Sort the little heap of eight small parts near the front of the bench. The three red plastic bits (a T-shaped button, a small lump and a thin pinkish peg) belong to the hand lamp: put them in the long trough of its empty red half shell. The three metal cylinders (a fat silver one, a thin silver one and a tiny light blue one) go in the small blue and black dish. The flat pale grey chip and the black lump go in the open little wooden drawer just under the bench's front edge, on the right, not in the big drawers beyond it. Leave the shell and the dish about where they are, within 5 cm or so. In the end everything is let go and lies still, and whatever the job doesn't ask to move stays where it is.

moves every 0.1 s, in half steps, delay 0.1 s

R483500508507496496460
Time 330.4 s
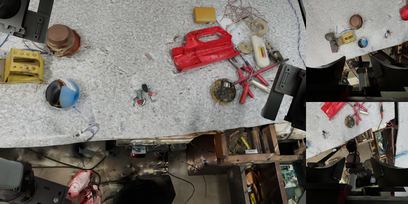C567 R582640298512587548596502472087 L449640338512590543597499476087

R467500516513492493460
R449516527513490495469
R442522533513492495492
R449528535509496496495
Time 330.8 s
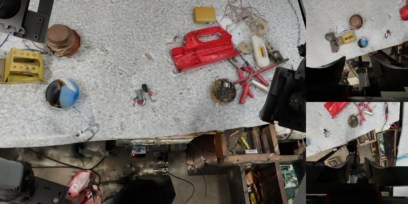C567 R576644300509587549598502479043 L449640338512590543597499476087

R452534539507498496500
R453538543505500497500
R450542541505500497500
R451542543505500497500
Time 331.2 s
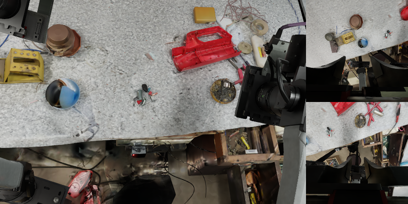C567 R566652305506588548599502484041 L449640338512590543597499476087

R453546544503500497500
R454550546501502498500
R468542539500502498500
R464546538498502499500
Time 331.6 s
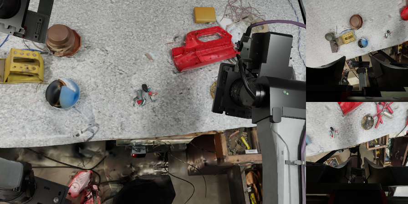C567 R558660310504588547599502488041 L449640338512590543597499476087

R460548539500500498500
R448556540500498498500
R463542532
R463542532500500498500
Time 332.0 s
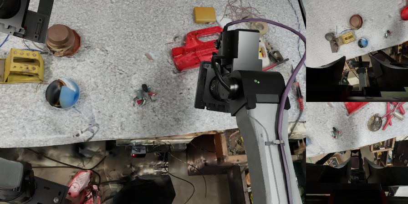C567 R550669315502590544600502491041 L449640338512590543597499476087

R457542535
R447552536500498498500
R441560537498496499500
R444560541500496498500
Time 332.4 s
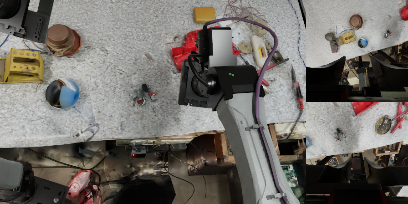C567 R542676319501590543600502494041 L449640338512590543597499476087

R446556540500498498500
R441550543501498498500
R438546550504498499500
R439536552506496501500
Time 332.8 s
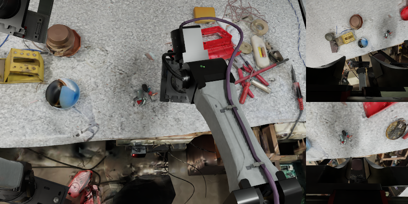C567 R533685324499591540600502498041 L449640338512590543597499476087

R441530554508496500500
R445522551509496502500
R451520543507496502500
R466510531
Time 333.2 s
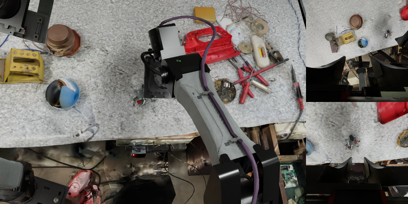C567 R524693329496592540600503502041 L449640338512590543597499476087

R472508528504494499500
R473508525502490500500
R469510524502488500500
R480512511500492498500
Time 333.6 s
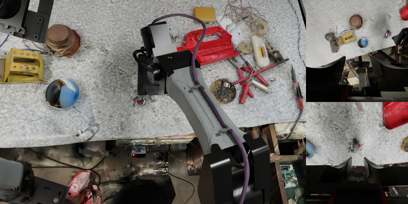C567 R521695332495592540600503504041 L449640338512590543597499476087

R488508503498494499500
R493506498498496499500
R497508495495498497500
R500512490495500495500
R501514487493500496500
R501514489493500496500
R501512487493500496500
R501512489493500496500
R501512487493500496500
R501512487493500496500
R501512489493500496500
R501512489493500496500
R501512489493500496500
R501512489493500496500
R501512487493500496500
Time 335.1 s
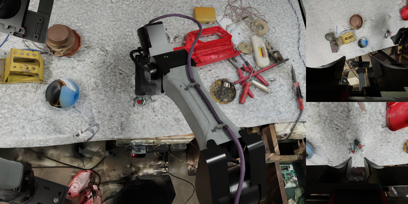C567 R520697332495592539600503506041 L449640338512590543597499476087

R501510489495500495500
R500504492
R502502491
R502502491
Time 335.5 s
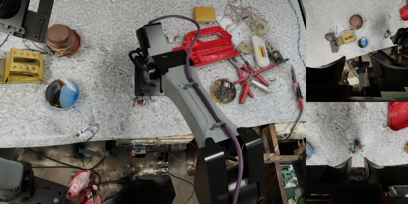C567 R519698332496592538600502506041 L449640338512590543597499476087

R504502491
R504502491
R504502491
R504502491
R504502491
R504502491
R502502493
R503502495
R503502495
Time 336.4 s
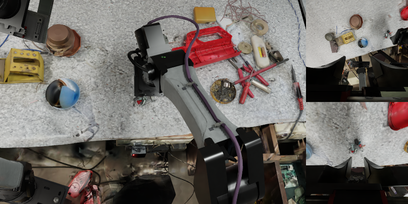C567 R520698331497593538600501506041 L449640338512590543597499476087

hold
hold
R502506516482498500500
R503510536466496502500
R498518550458498504500
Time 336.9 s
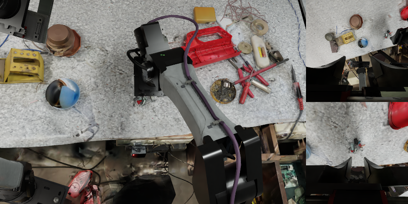C567 R519698333498594534600500506041 L449640338512590543597499476087

R502522534456498505500
R508518508458498504500
R508508490464496505500
R507504486474496504500
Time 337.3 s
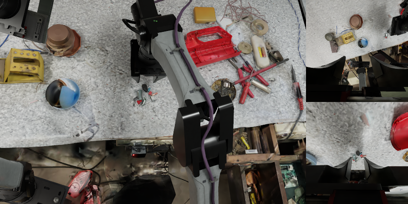C567 R517703343498598520600501505041 L449640338512590543597499476087

R507502488481496505500
R507504496485498506500
R507506502489498505500
R506510499491500504500
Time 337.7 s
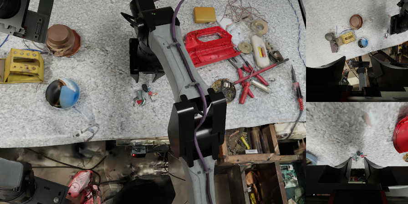C567 R517704343498599513600502506041 L449640338512590543597499476087

R503512495492500502500
R499512496
R499512496
R499508496
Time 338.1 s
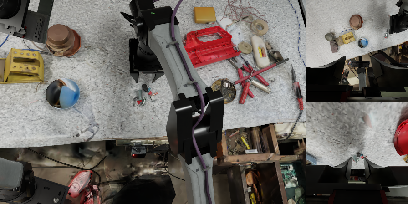C567 R517705344498599512600501506041 L449640338512590543597499476087

R501504498
hold
hold
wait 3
R499500496
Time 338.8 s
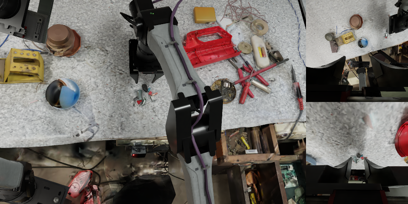C567 R517706344498599511600501506040 L449640338512590543597499476087

hold
hold
hold
hold
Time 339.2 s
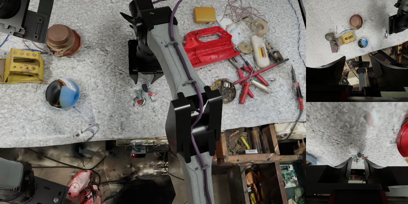C567 R516706343497599509600503506040 L449640338512590543597499476087

R504500501
R506506501
R508512498500500498500
R510518498497500497500
R509520496
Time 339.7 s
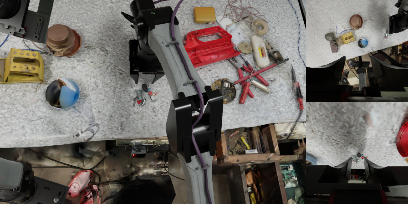C567 R517706343497600509600503505040 L449640338512590543597499476087

R507522496
R507526494495500497500
R505526495
R503526497
